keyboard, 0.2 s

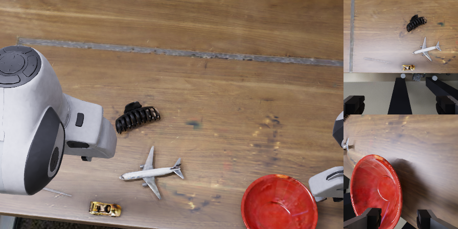R 328 1037 345, -50 86 -9, 85 51 14, 39. L -189 810 348, 1 100 3, 99 -1 -10, 78. Camera 1135, 0 89 46, 100 0 0

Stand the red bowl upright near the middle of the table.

R> a7 f12 s2
